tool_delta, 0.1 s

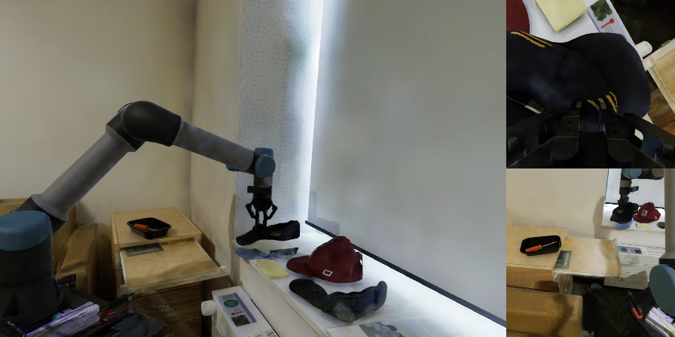R 40 373 1188, -2 99 -10, -98 0 20, 16. Camera 521, 0 13 99, 100 -2 0

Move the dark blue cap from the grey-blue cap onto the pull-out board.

R503505499500499497485
